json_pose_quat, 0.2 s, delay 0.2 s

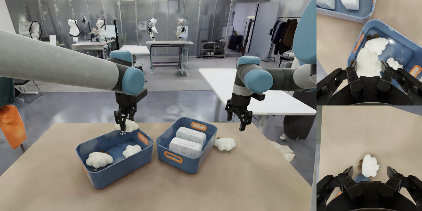R 630 -374 126, 0 0 -100, -97 -25 0, 85. L 582 112 156, -1 0 -100, -93 37 0, 59. Camera -64 -27 554, 90 1 -43, 1 -100 0
{"right": {"position": [0.630, -0.374, 0.126], "rotation": [0.001, -0.792, 0.611, 0.000], "gripper": 0.085}, "left": {"position": [0.582, 0.112, 0.156], "rotation": [0.003, 0.562, -0.827, -0.001], "gripper": 0.059}}

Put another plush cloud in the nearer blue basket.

{"right": {"position": [0.623, -0.358, 0.113], "rotation": [0.001, -0.791, 0.612, 0.001]}, "left": {"position": [0.582, 0.111, 0.134], "gripper": 0.049}}
